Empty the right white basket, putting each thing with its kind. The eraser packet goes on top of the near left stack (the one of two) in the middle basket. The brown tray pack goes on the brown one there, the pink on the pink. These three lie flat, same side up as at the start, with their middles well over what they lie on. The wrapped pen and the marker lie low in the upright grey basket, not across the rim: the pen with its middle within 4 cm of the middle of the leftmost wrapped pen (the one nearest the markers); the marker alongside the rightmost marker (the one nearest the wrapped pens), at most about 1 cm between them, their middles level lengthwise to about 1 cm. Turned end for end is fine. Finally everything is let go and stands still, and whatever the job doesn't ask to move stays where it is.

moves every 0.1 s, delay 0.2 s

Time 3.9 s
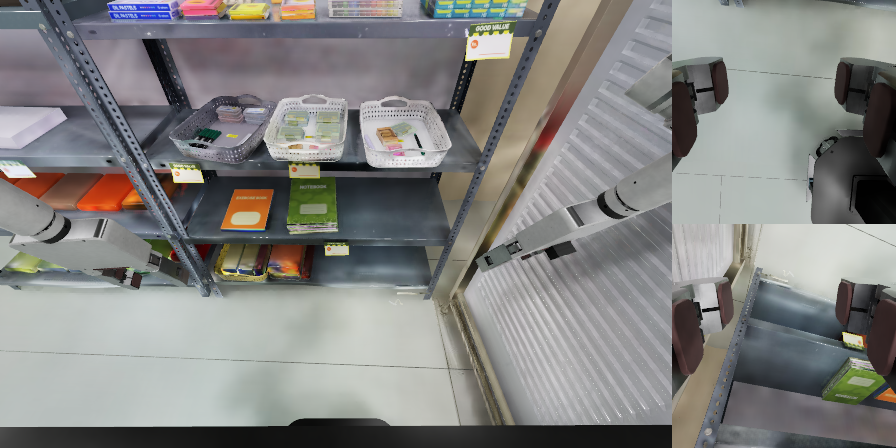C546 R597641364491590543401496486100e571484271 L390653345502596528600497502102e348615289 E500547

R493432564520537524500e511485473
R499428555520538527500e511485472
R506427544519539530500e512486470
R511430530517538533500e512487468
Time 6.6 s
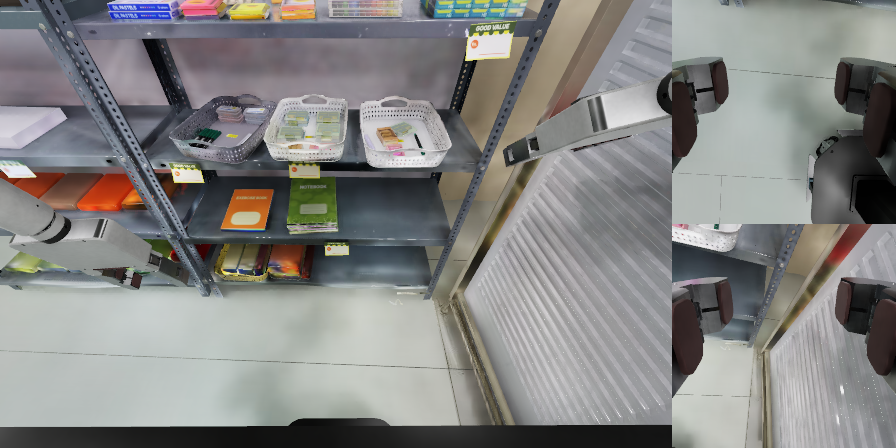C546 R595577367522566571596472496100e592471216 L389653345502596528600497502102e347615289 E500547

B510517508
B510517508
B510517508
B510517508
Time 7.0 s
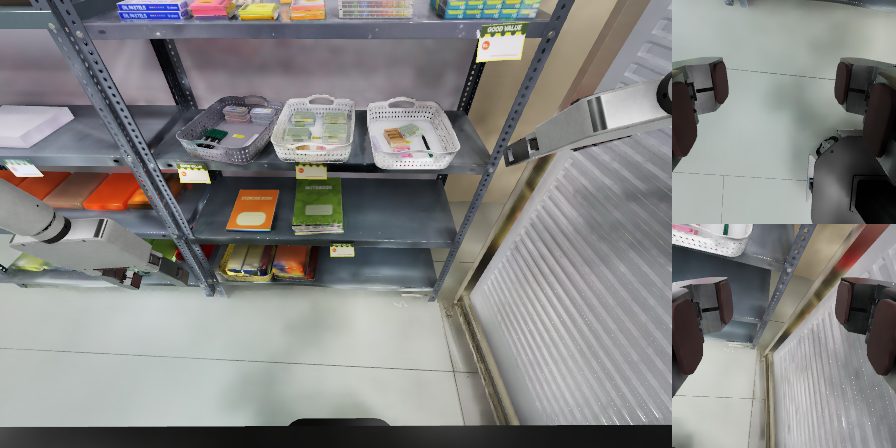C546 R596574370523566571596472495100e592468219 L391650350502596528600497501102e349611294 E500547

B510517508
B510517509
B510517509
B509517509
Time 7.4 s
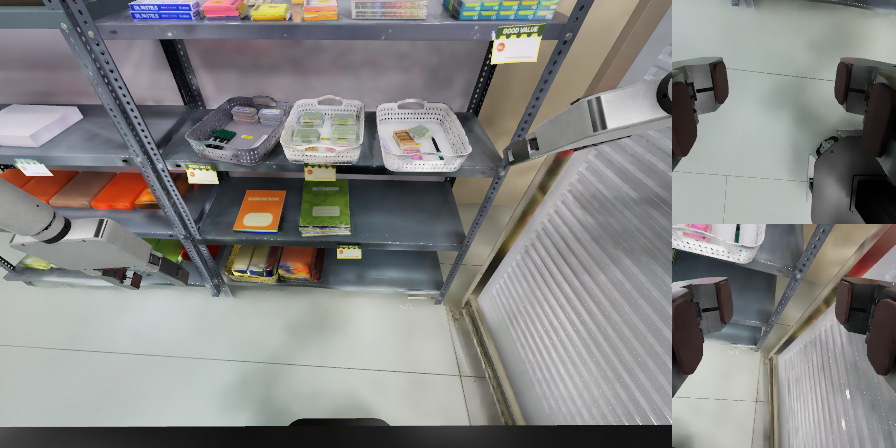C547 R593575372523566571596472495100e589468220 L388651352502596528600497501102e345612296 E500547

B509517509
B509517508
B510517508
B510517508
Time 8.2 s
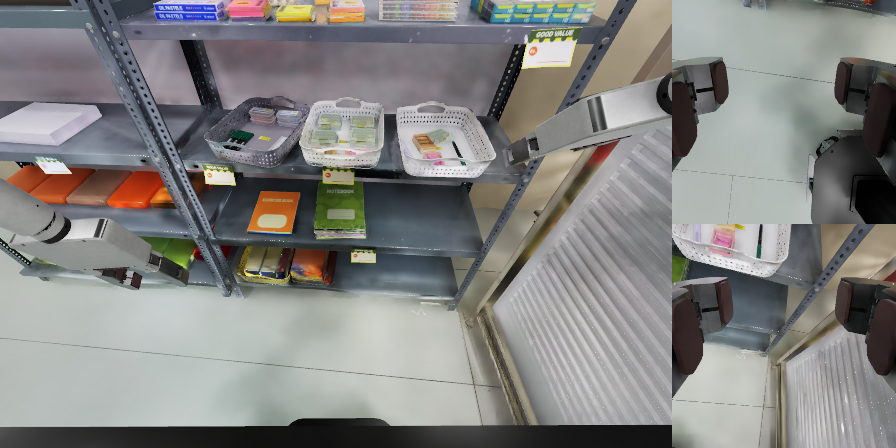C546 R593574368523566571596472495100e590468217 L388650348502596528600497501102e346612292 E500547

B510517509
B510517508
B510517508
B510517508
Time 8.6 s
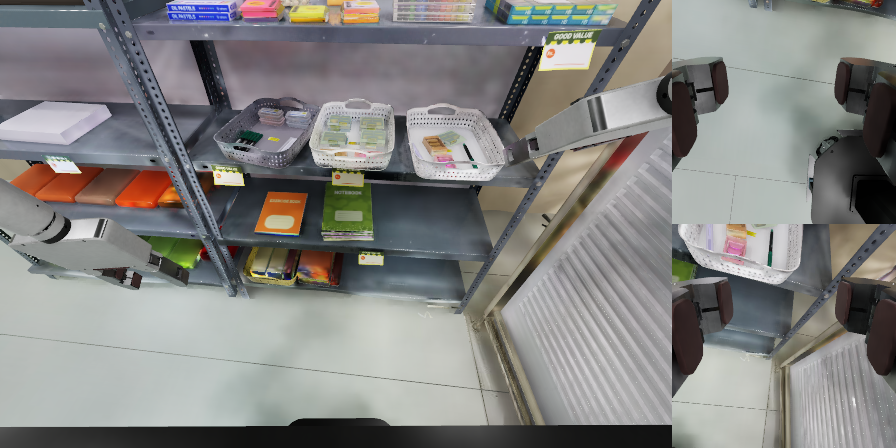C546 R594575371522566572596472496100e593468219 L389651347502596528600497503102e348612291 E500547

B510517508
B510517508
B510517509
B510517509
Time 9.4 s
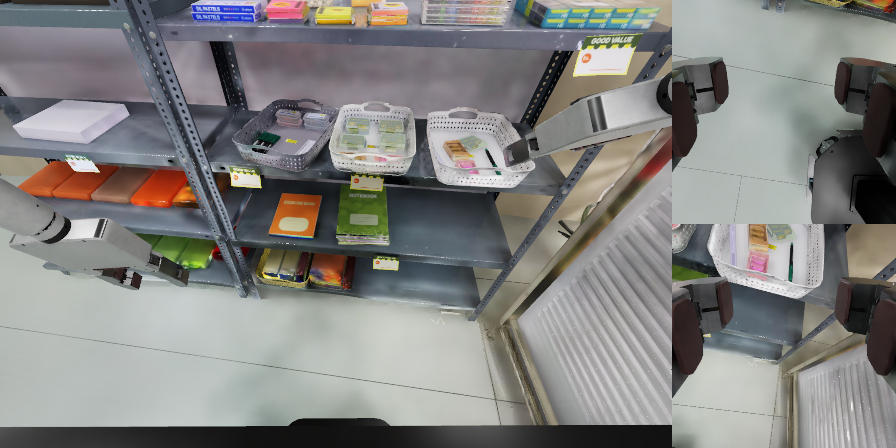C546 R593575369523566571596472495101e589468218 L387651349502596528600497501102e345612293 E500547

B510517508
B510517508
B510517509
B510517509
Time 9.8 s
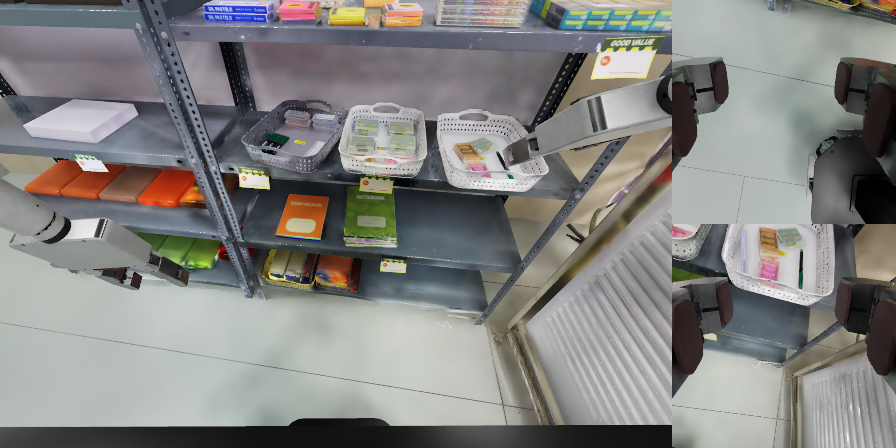C546 R593576371522566572596472496101e592469220 L388652348502596528600497503102e347613291 E500547

B510517509
B510517509
B510517508
B510517508
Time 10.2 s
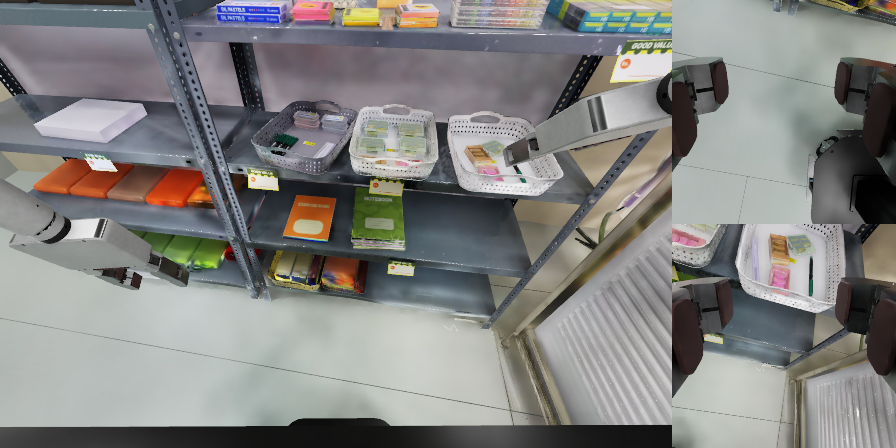C546 R593577369522566572596472496101e592470217 L388653346502596528600497502102e347614290 E500547

B510517508
B510517508
B510517509
B510517509
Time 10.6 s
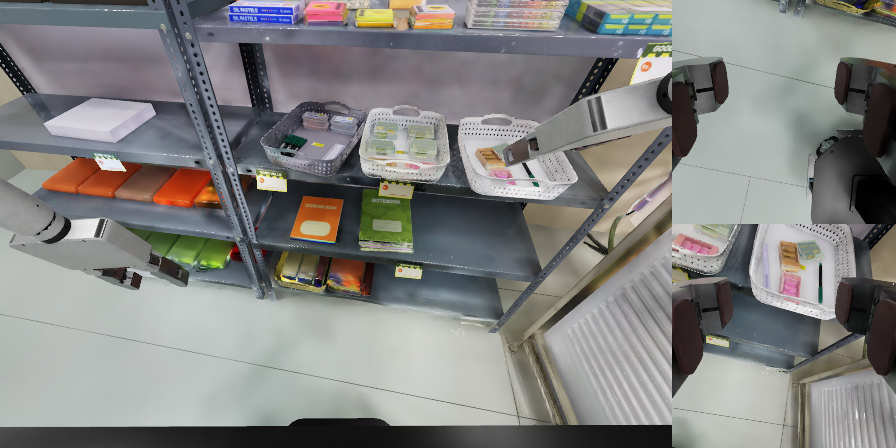C546 R592571371522566572596472496101e590465219 L387647348502596528600497502102e346608292 E500547

B510517509
B510517509
B510517508
B510517508
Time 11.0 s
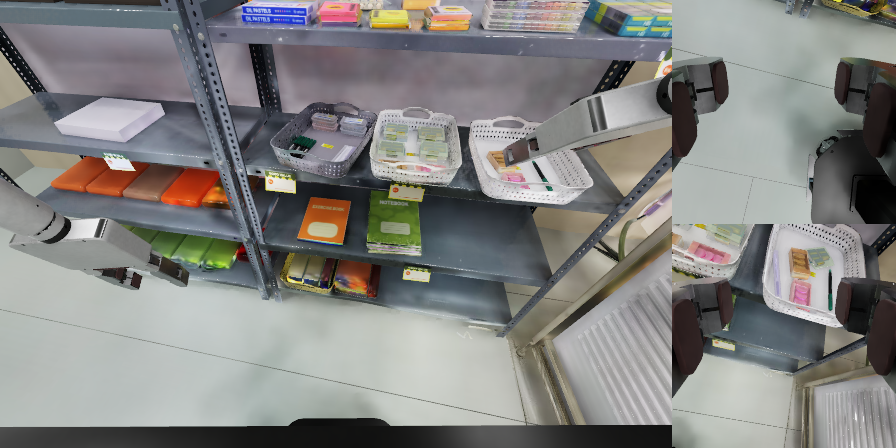C546 R595574369523566571596472495101e592468218 L389650348502596528600497501102e348611292 E500547

B510517508
B510517508
B510517508
B510517508
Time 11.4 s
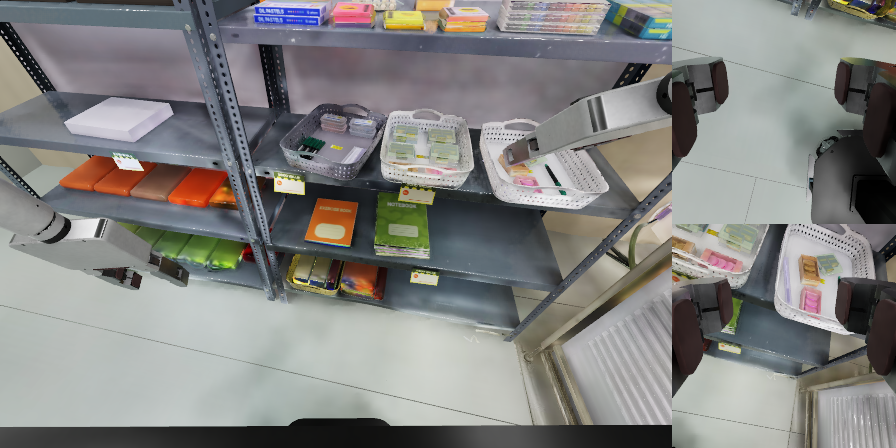C546 R594574371522566571596472496101e592468220 L389650349502596528600497502102e348611293 E500547

B510517509
B510516509
B510516509
B510517509
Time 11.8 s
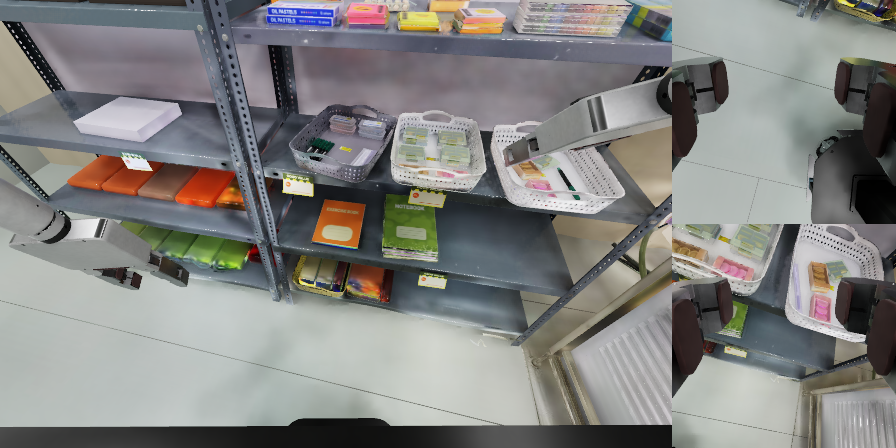C546 R594574371522566571596472496101e592468219 L389650348502596528600497502102e348611293 E500547

B510517508
B510517508
B510517508
B510517508
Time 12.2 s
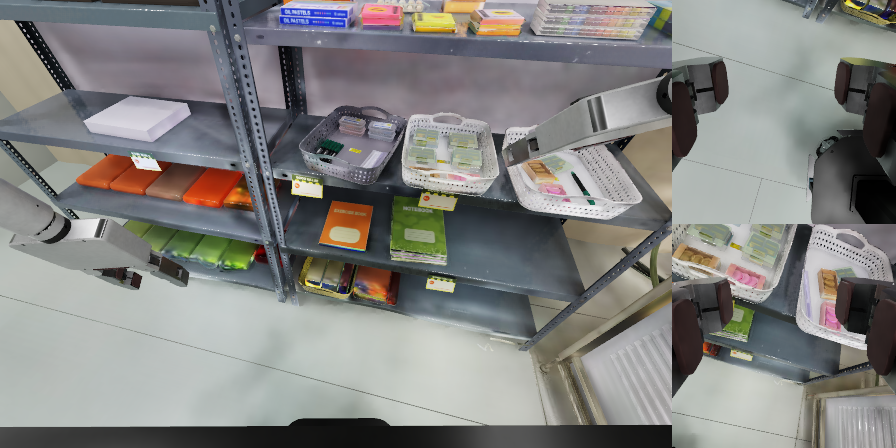C546 R594574370521566572596472497101e594468219 L390650345502596528600497503102e349611289 E500547

B510517509
B510517509
B510517509
B510517509
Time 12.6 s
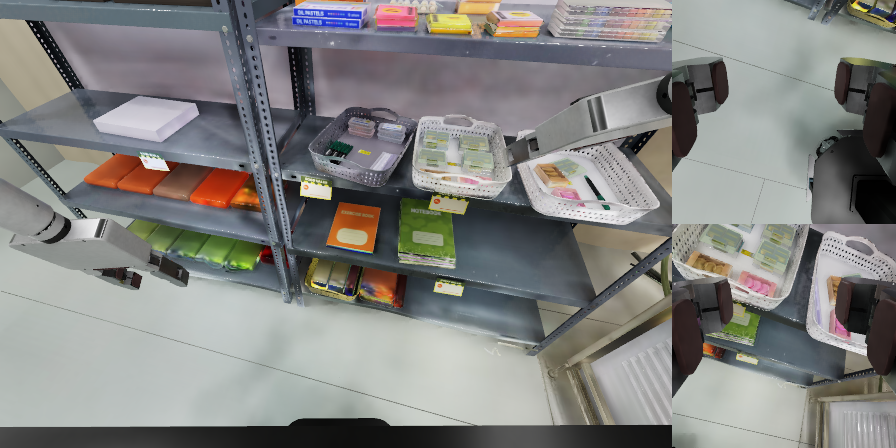C546 R595574371523566571596472495101e592468220 L390651349502596528600497502102e348612294 E500547

B510517508
B510517508
B510517508
B510517508
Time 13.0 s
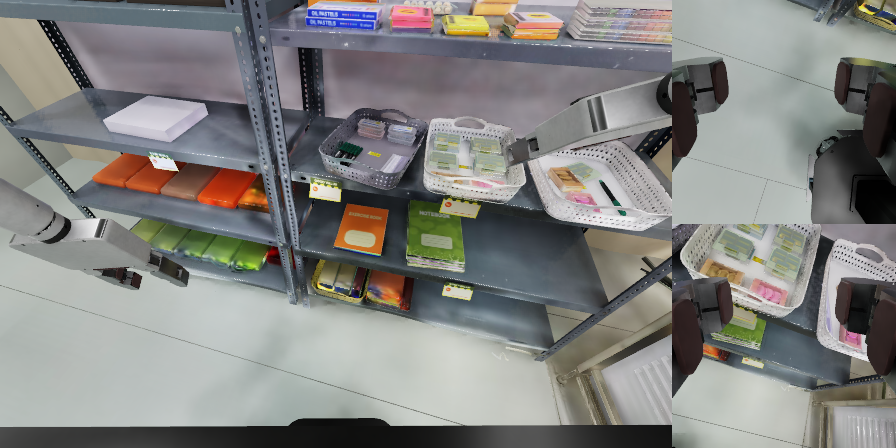C546 R592575372523566571596472495101e589469220 L387651351502596528600497501102e345612296 E500547

B510516509
B510516509
B510516509
B510517508
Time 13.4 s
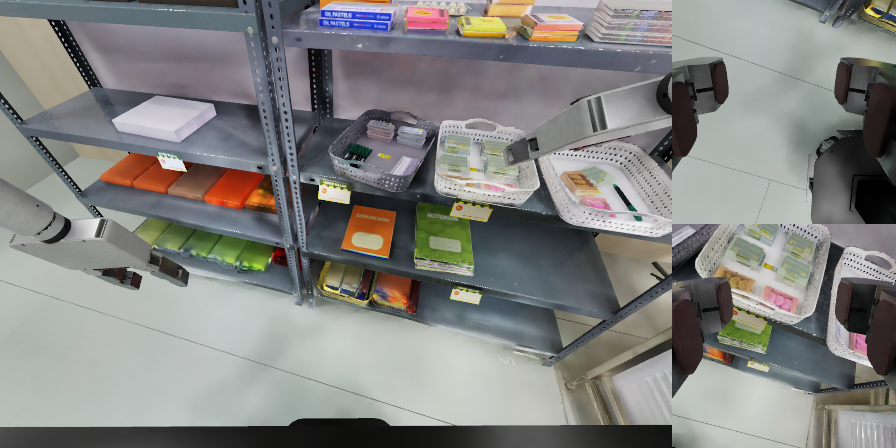C546 R595576370522566572596472496101e594470219 L390652347502596528600497502102e349613291 E500547

B510517508
B510517508
B510517508
B510517509
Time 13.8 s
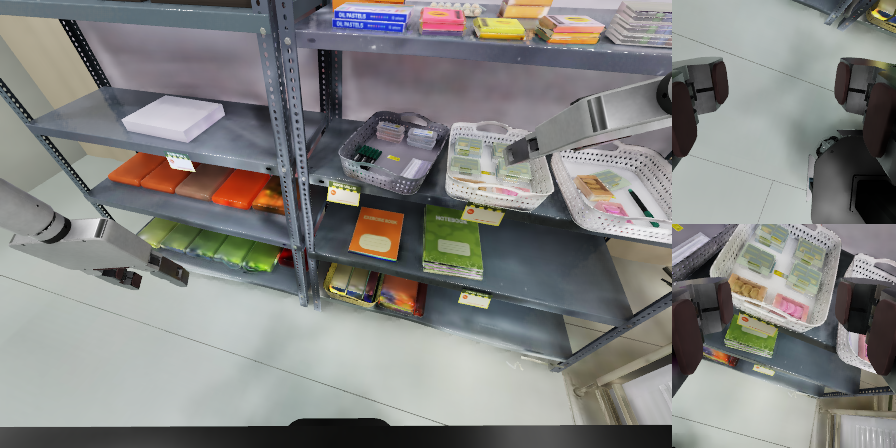C546 R591576370522566571596472495101e589469219 L386652348502596528600497502102e344613293 E500547

B510517509
B510517508
B510517509
B510517508
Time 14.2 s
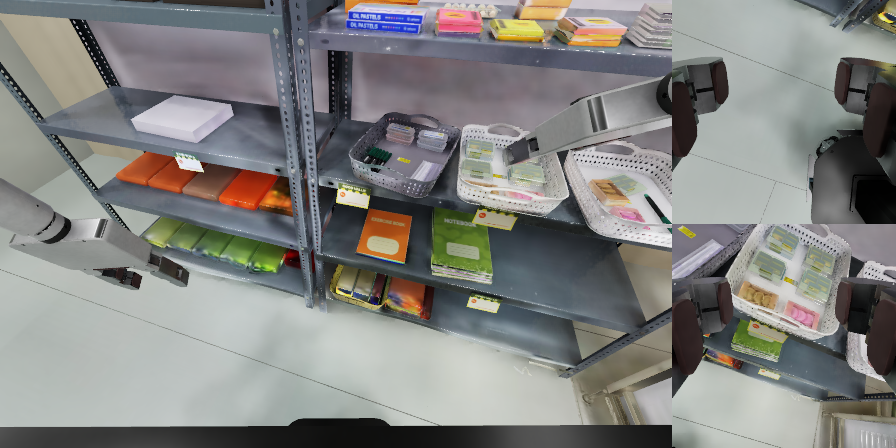C547 R594576369523566571596472495101e591470218 L389652348502596528600497501102e347613293 E500547

B510517508
B510517509
B510516509
B508512506
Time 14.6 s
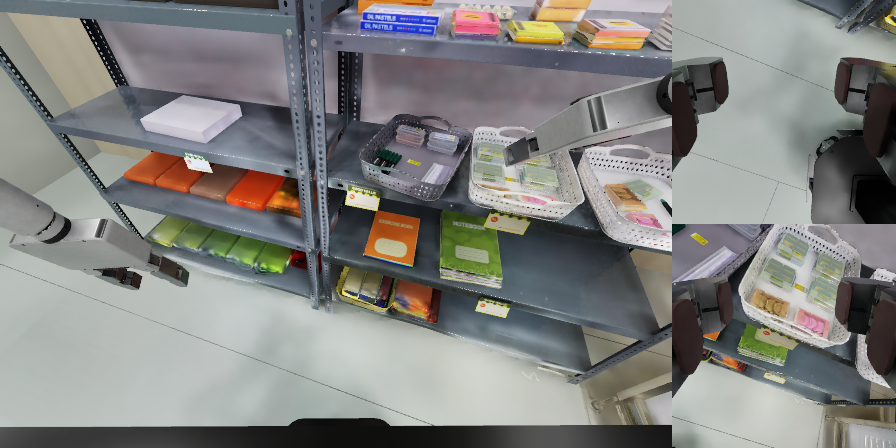C546 R596575370522566571596472496101e594469218 L391651347502596528600497502102e350613291 E500547

B506508504
B503504503
hold
hold
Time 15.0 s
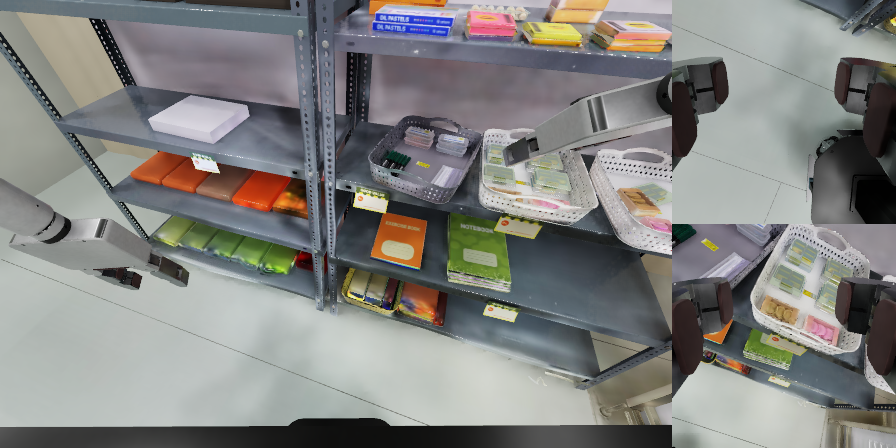C547 R597577369522566571596472496101e595470217 L391653346502596528600497502102e350614290 E500547

hold
hold
E335457
E335457
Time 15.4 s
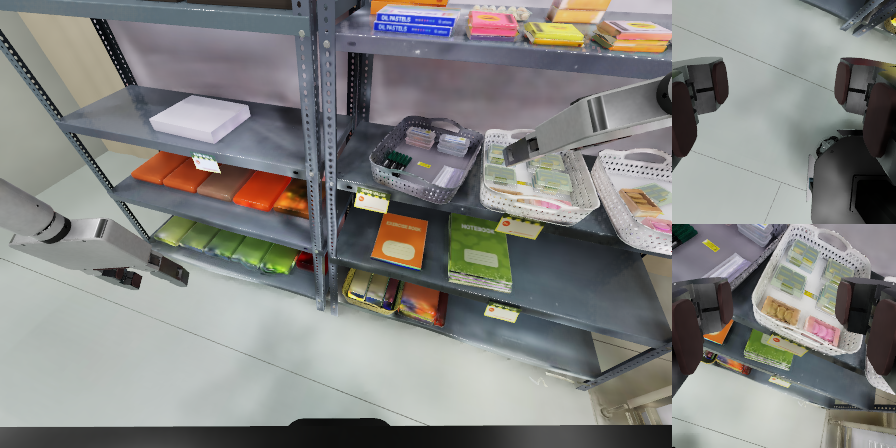C547 R597577369522566571596472496101e595470217 L392653346502596528600497502102e350614290 E496546

E382485
E453499
E491500
hold
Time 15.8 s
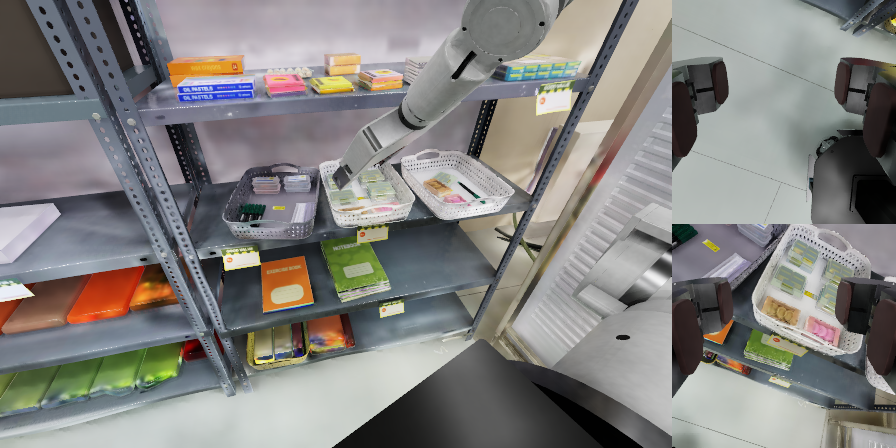C538 R510575396483566573585472545101e585469265 L345652273487596525585497553102e338613204 E469538

hold
R503499503e501499502
R511494511499502501500e506499504
R523489522498504503500e512499507
R534485531498505505500e519500510
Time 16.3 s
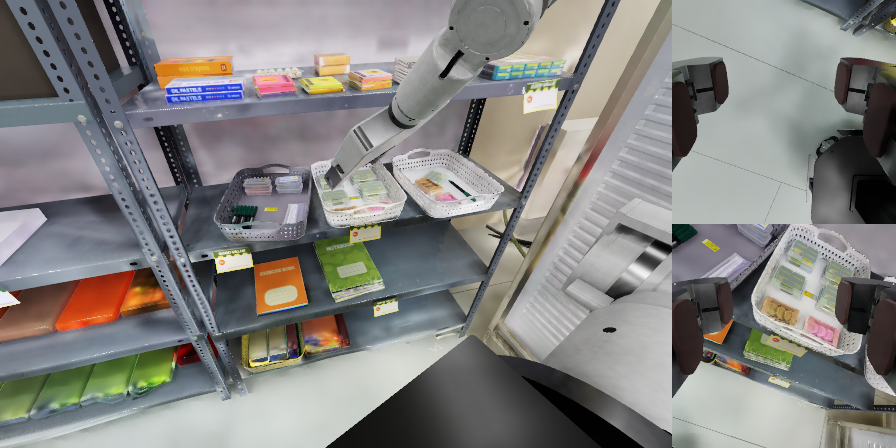C538 R507574399481567572584473547101e586469269 L344652268487596525583497555102e339613199 E467538

R546484538497507506500e525501513
R556485542497507507500e529502515
R565489544497507508500e533504516
R572495543496508508500e534505518
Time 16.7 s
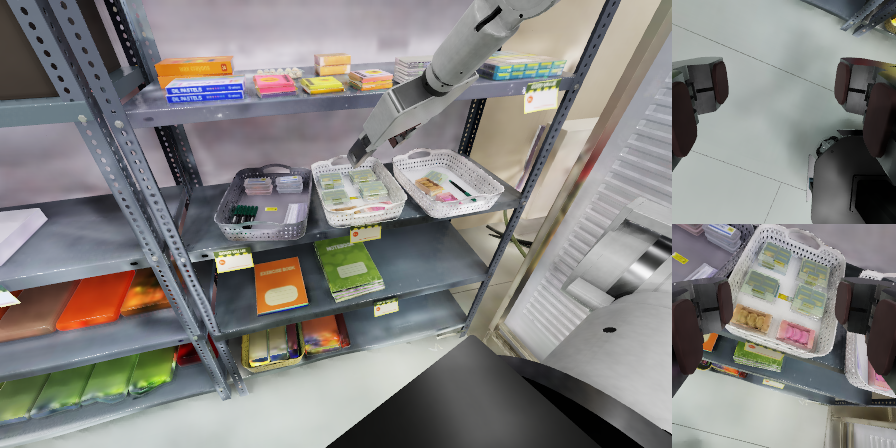C538 R522569412482568571589480542101e594469273 L344652268487596525583497555102e339613199 E467538

R578501541495509508500e534507520
R580509537496508508500e535509519
R578516532497507507500e534511518
R573521525496507506500e531512517
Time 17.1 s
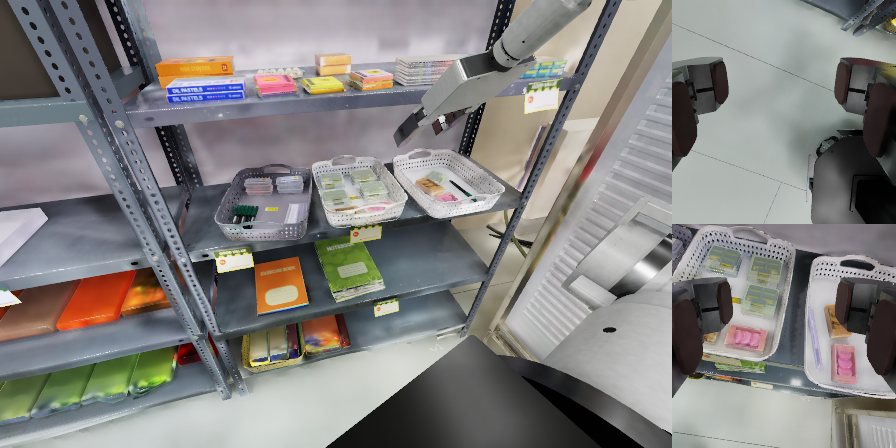C538 R558568432481570569595494532100e610473281 L344652268487596525583497555102e339613199 E467538

R566523519496506505500e527511515
R555523513497504504500e523511512
R540519508498503503500e517508508
R523511504e509505504
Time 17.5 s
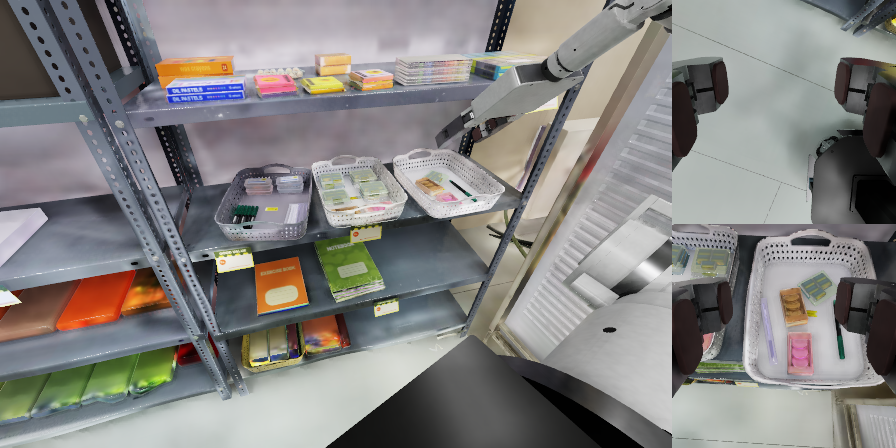C538 R586578440482572567597502524100e621477287 L344652268487596525583497555102e339613199 E467538

R509504501e504502501
R502501500
hold
hold
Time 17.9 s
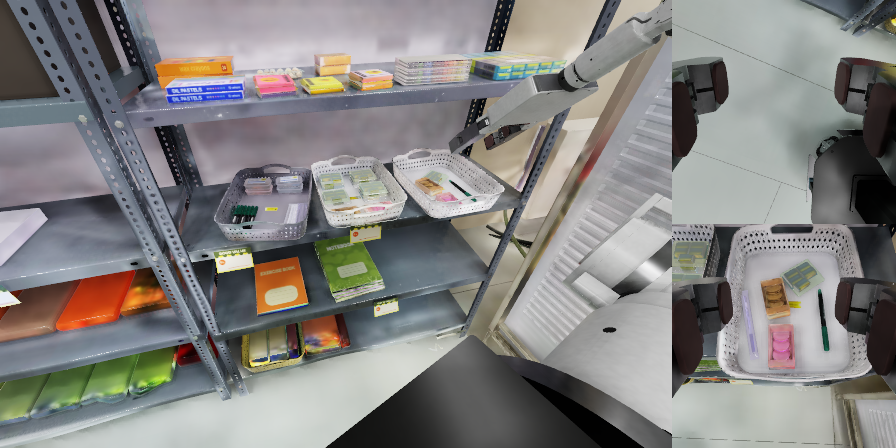C538 R592581441482572567597504523100e624479290 L344652268487596525583497555102e339613199 E467538

hold
R496508502498499499500e499499510
R489528508493497497500e499501534
R486549513488496496500e501507558
R493562513485498496500e503515568
R503559511486501497500e504519561
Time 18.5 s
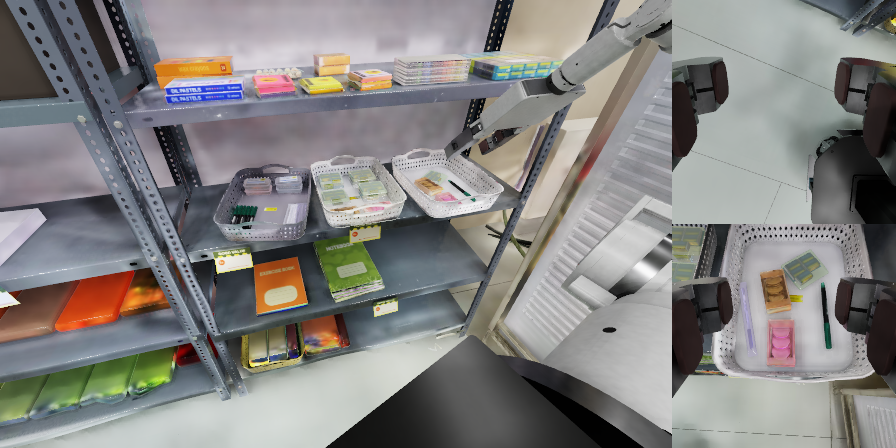C538 R589591445483579559597502526100e624480301 L344652268487596525583497555102e339613199 E467538

R506540507491501498500e503515539
R503517502497500499500e501507515
R500503501
hold
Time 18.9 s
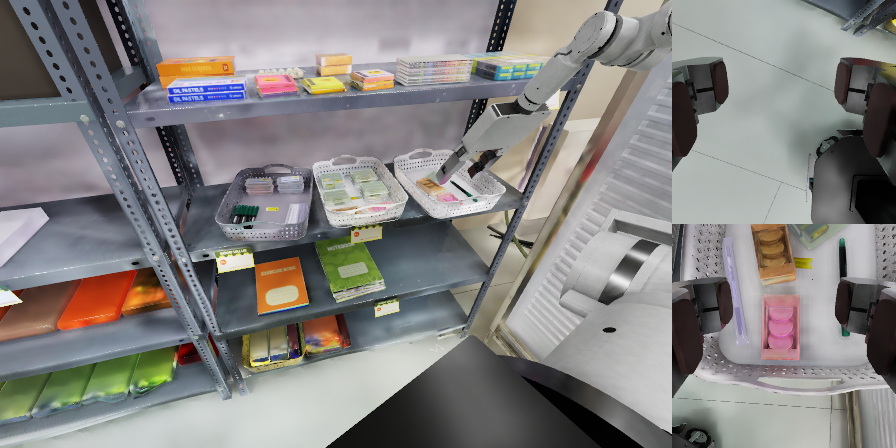C537 R590609447486587547597502525101e626485319 L344652268486596525583497555102e339613199 E467538

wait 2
R500506500500500500496
R500512499
R500511498499500500505
R499511499500501500496
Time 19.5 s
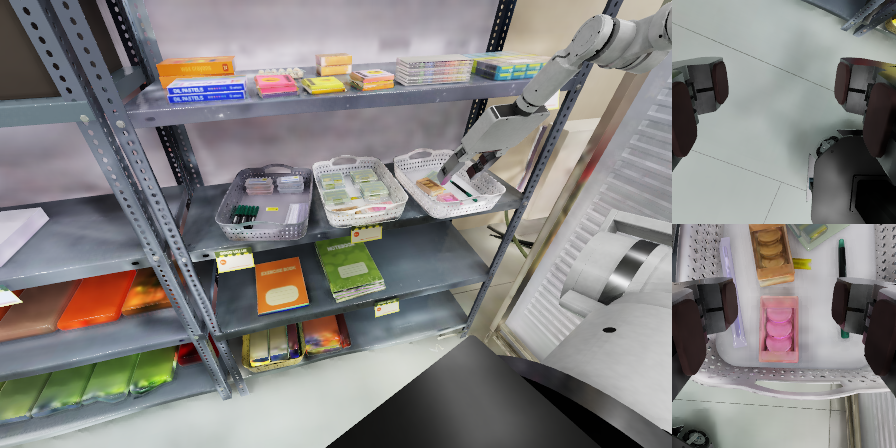C537 R590610448486586548597502525093e626486320 L344652268487596525583497555102e339613199 E467538

R500513499500501500495
R500511498
R500511500500500500496
R500514499
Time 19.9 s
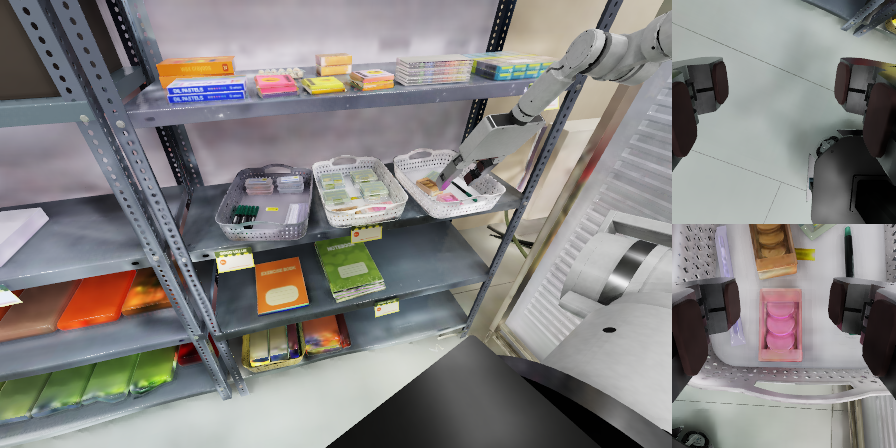C537 R590615447486587548597502524089e626487321 L344652268487596525583497555102e339613199 E467538

R499512498
R500511499
R500513499
R500511499500500500505
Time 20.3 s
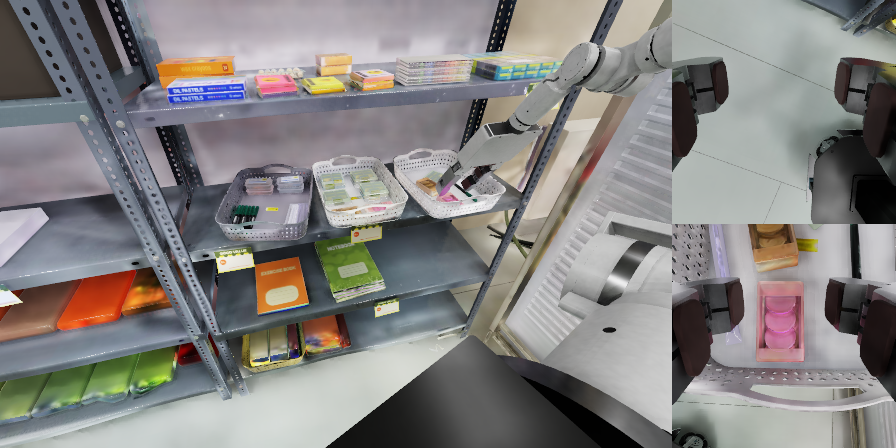C537 R590619447486587548597502524082e627488323 L344652268487596525583497555102e339613199 E467538

R500511499
R500513500
R500511499
R500509499
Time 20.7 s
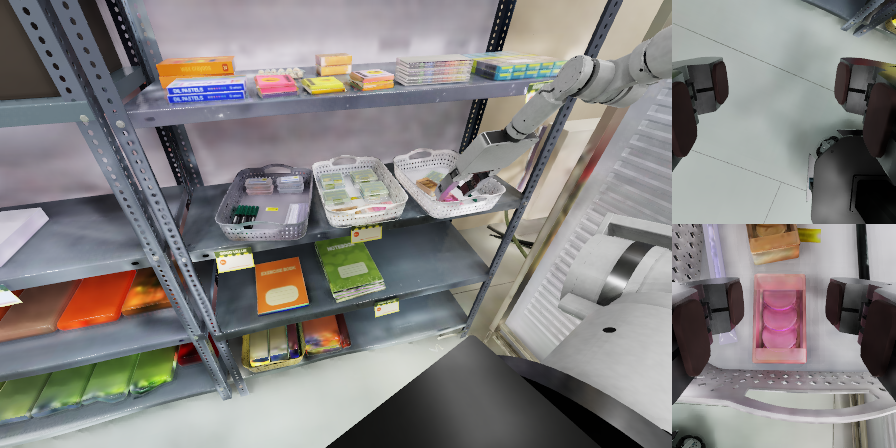C537 R590625447486586548597502524083e628489325 L344652268487596525583497555102e339613199 E467538

R500508499
R500506499499500500490
R500503500499500500490
R500502501500500500489
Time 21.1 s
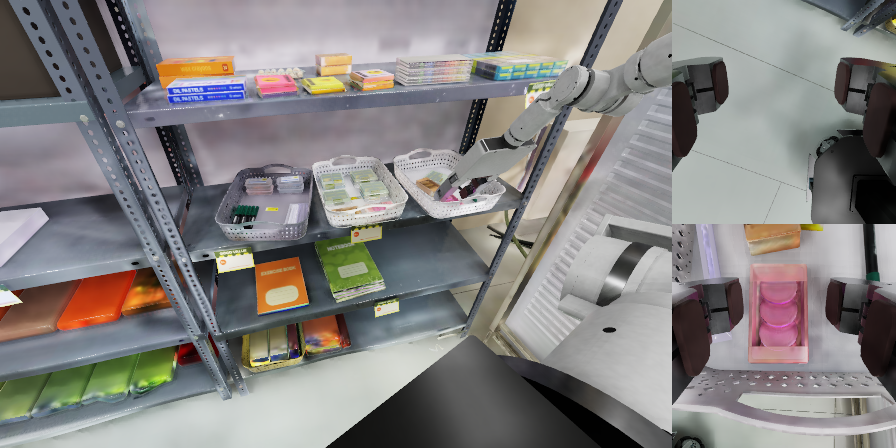C537 R590628447486587548597502524077e628491326 L344652268487596525583497555102e339613199 E467538

R500502501500500500488
R500501500500500500509
hold
R499499500
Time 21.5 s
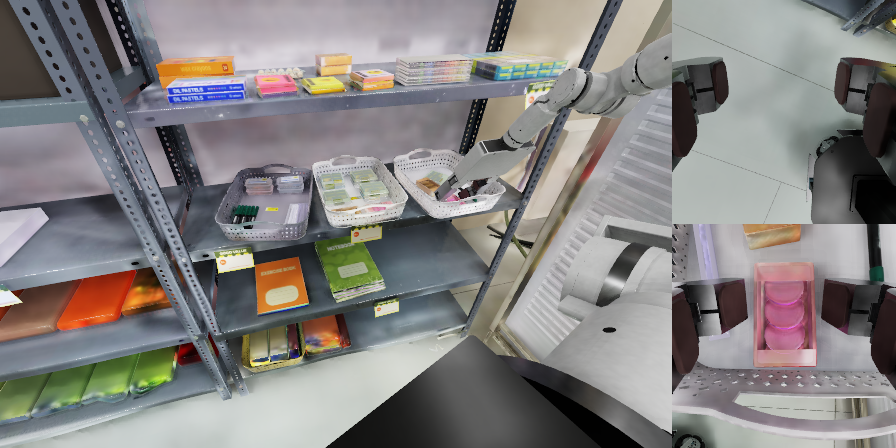C537 R590629447486587547597502524055e628491327 L344652268487596525583497555102e339613199 E467538

R500498500500500501505
R500495499
R500493500500500500505
R500490500500500499505
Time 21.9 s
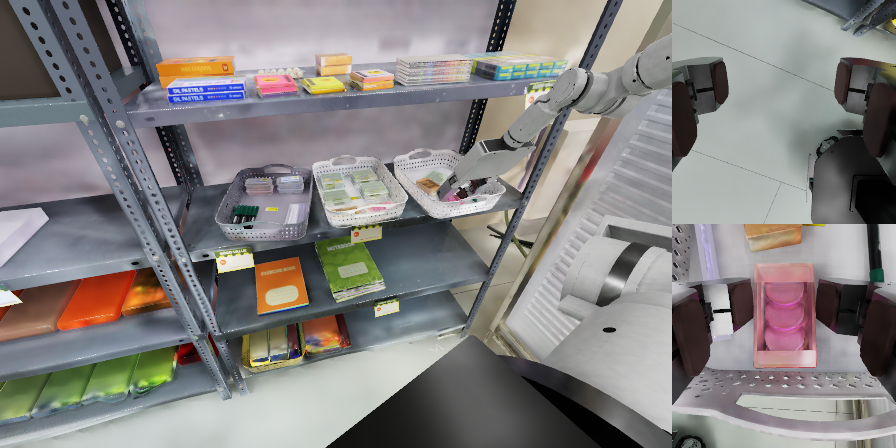C537 R589629447486587548597503524056e628491327 L344652268487596525583497555102e339613199 E467538

R500487500
R500489501500500500505
R500488501500500500505
R500486500
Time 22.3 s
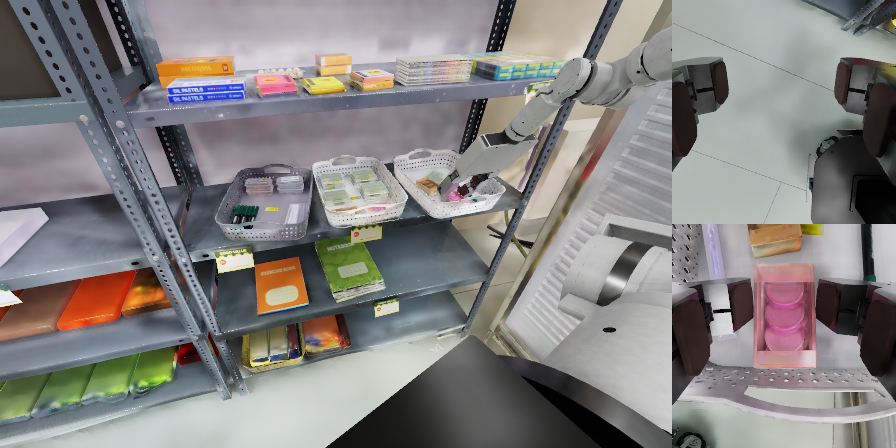C537 R590624447486587547597502525056e627489325 L344652268487596525583497555102e339613199 E467538

R500488501
R500489501
R500487500500500500505
R500488501501500500505
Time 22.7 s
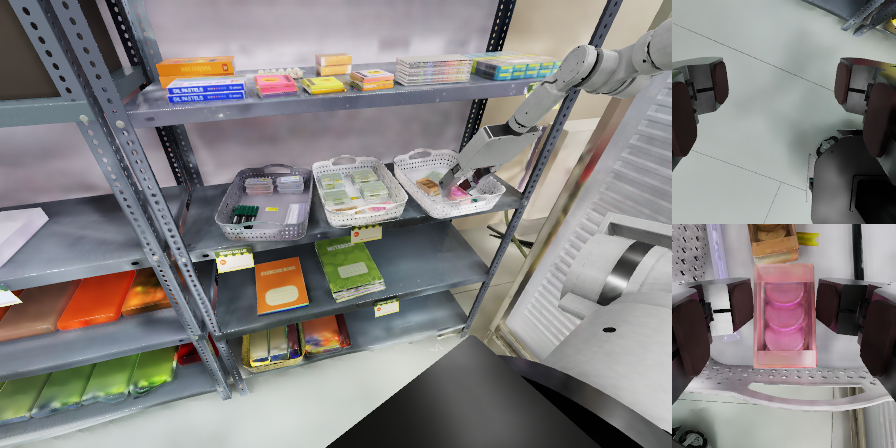C537 R590619447486587547597502525056e626488323 L344652268487596525583497555102e339613199 E467538

R500488501
R500486500
R500489500
R500488501
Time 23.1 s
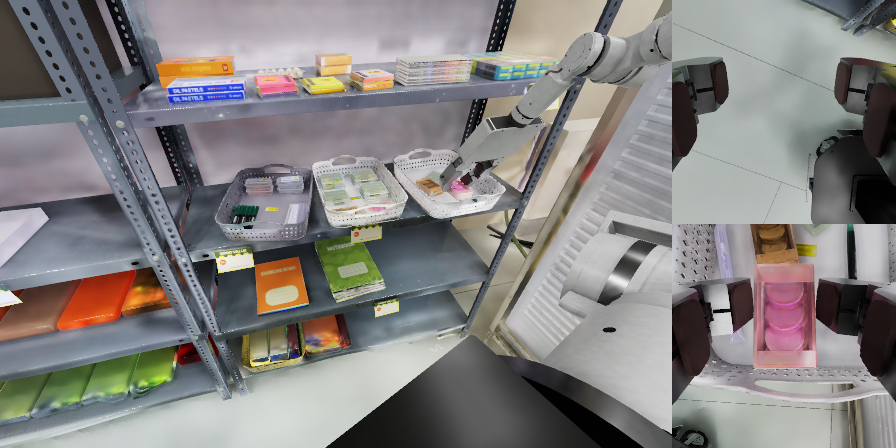C537 R589614447486587548597502525057e626486321 L344652268487596525583497555102e339613199 E467538

R500487500
R500489501
R500495501
hold
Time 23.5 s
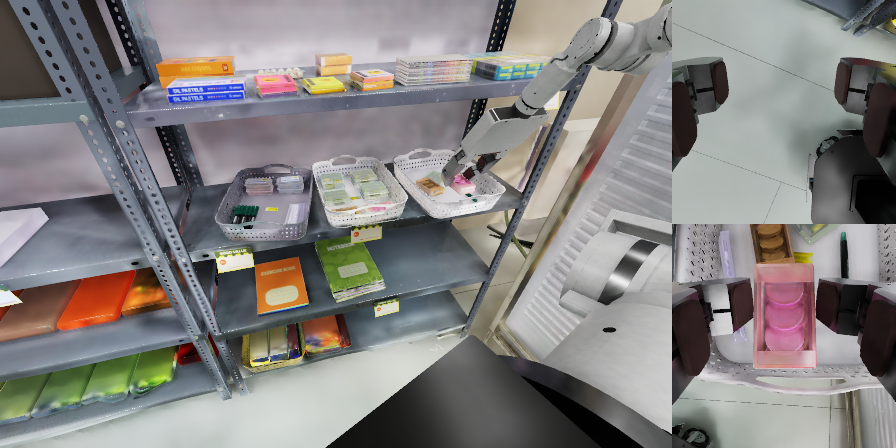C537 R590610447486587548597502525057e625485319 L344652268487596525583497555102e339613199 E467538

hold
hold
R494496501e495497501
R476488504501502500500e479489502
R453481507502504499500e458481504
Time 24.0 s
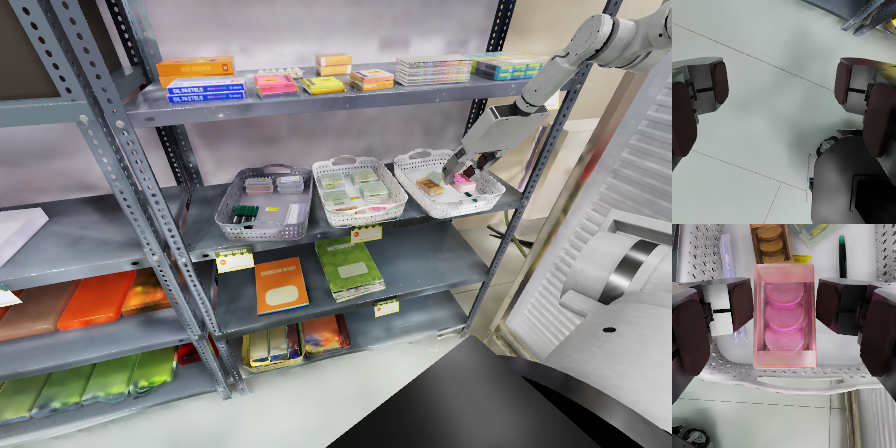C537 R589608447486587548597502525057e621483319 L344652268487596525583497555102e339613199 E467538

R430483504502504499500e441479507
R411492497e431481508
R403505487499500499500e428487508
R407516479e432494507
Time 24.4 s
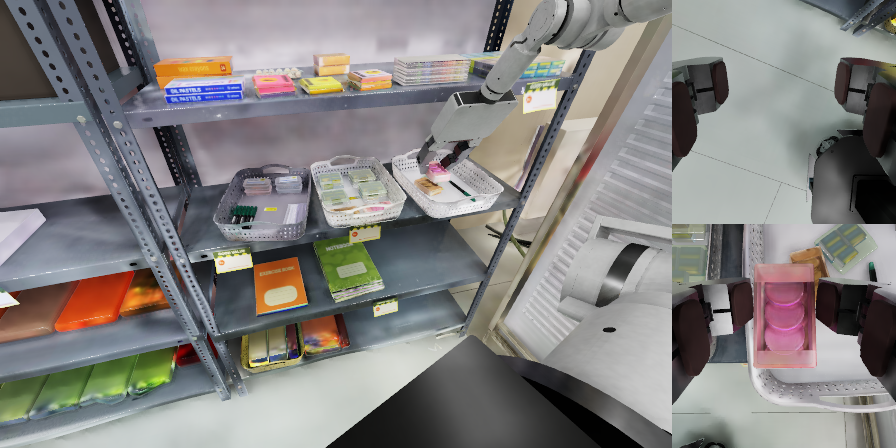C537 R560601449489585551598502518057e602477321 L344652268486596525583497555102e339613199 E467538

R424521476498499499500e445498504
R453517481e466501502
R483508492e487501501
R497501499
